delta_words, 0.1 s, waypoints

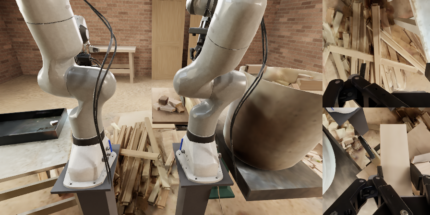R 206 202 861, -16 96 -23, -81 0 58, 46. L -423 329 921, 0 100 0, -100 0 0, 87. Camera 599, 2 46 89, 100 -4 0

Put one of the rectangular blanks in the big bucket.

R right 29 up 29 near 20 tipaway 0 close 40 L right 37 down 10 ccw 6 tipleft 1 open 1
